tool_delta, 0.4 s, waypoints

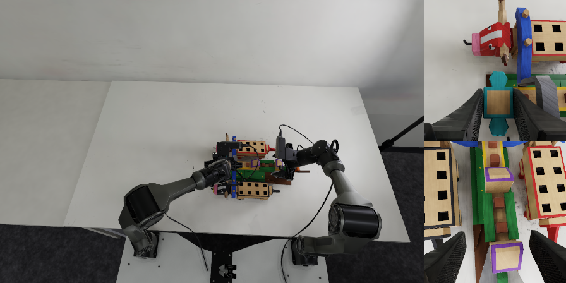R 251 870 368, -48 86 15, 12 -10 99, 72. L 42 879 389, 10 85 52, 99 -7 -7, 31. Camera 996, -1 88 48, 100 1 0

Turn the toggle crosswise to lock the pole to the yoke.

R500500500500500500501 L501500500500500499512
